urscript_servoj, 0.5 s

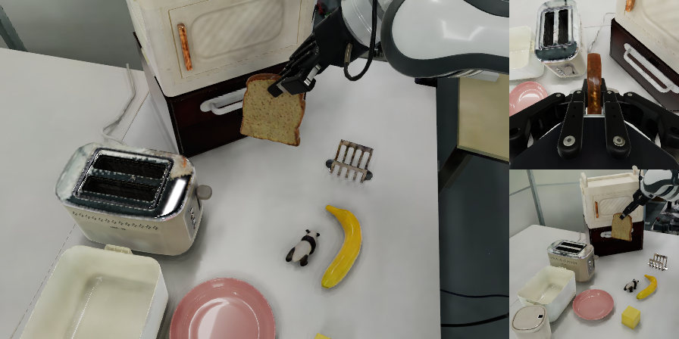R joints -7 -6 -17 -112 30 138 -42, 630 -214 343, 64 12 -76, 5 -99 -11, 18. Camera 512 283 820, 18 -55 -82, -95 -30 0
servoj([-0.1162, -0.1088, -0.2949, -1.9588, 0.5277, 2.4152, -0.7288])
rq_move(204)

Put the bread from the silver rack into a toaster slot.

servoj([-0.0205, 0.1922, -0.1960, -1.6135, 0.3768, 2.4511, -0.5021])
rq_move(206)
